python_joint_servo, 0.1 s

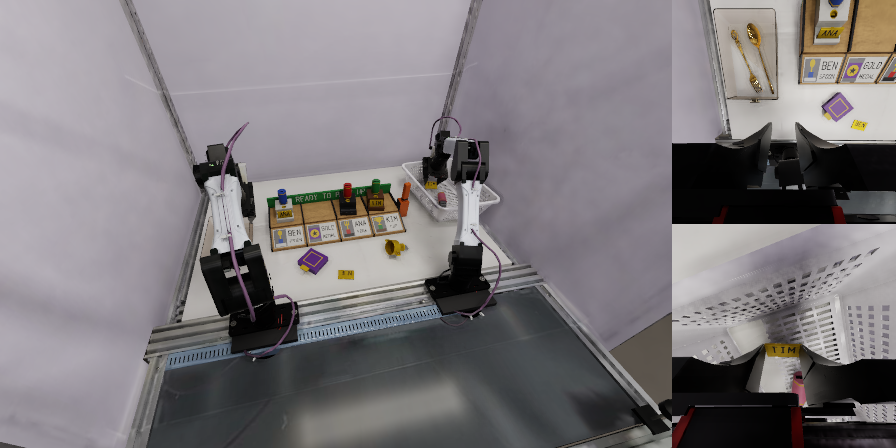R joints -17 137 115 -38 0 -1, 530 -465 41, 48 -14 -87, -26 -96 1, 53. L joints 9 55 66 -66 6 7, 209 327 227, 58 0 -81, 1 -100 0, 38. Camera -432 176 756, 72 -14 -68, -19 -98 0
right.servo_j([-0.293, 2.384, 2.004, -0.666, -0.005, -0.025])
right.gripper.move(0.053)
left.servo_j([0.161, 0.964, 1.154, -1.147, 0.102, 0.126])
left.gripper.move(0.038)

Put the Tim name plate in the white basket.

right.servo_j([-0.292, 2.387, 1.987, -0.663, -0.019, -0.023])
right.gripper.move(0.013)
